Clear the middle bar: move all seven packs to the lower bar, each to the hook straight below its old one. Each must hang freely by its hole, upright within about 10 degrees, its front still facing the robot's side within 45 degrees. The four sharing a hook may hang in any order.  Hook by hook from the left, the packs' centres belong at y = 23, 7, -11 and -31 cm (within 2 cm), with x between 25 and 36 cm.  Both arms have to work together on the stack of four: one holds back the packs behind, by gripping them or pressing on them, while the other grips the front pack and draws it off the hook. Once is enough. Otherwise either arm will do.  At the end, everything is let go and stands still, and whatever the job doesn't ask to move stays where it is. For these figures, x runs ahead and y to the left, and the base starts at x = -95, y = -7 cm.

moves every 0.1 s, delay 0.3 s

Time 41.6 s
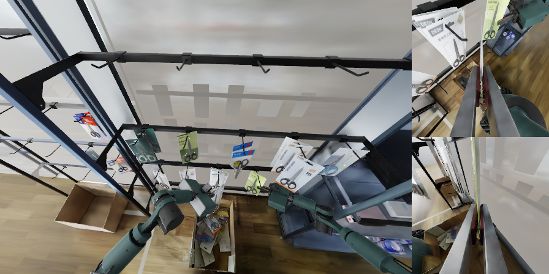C547 R568691331426541553560507579002e626625229 L503663310557576532561488421002e420632232 E500547

R499500486497497500499
R499499486497497500499
R499499485498497500499
R499499485498498500499
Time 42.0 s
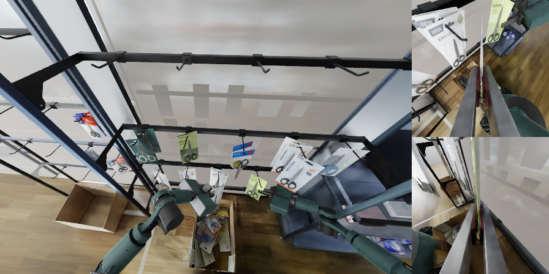C547 R568691325424543549558512580002e630624226 L503663310557576532561488421002e420632232 E500547

R499499486497498500499
R499498487497497499499
R499496487498498499499
R499495488499499500499
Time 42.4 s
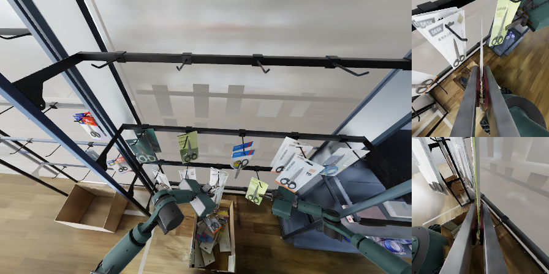C547 R567690320423544546557516581002e633623224 L503663310557576532561488421002e420632232 E500547

R499495488
R499493489
R499491489
R499492489
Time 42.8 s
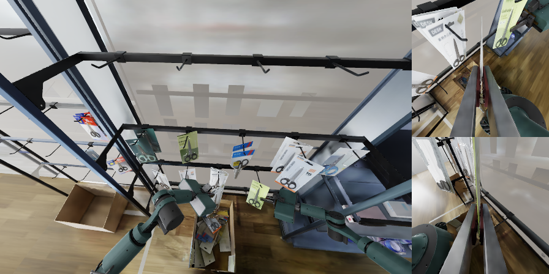C547 R567689315422547542556520581002e637621221 L503663310557576532561488421002e420632232 E500547

R499492489
R499492488
R499492489
R500493489
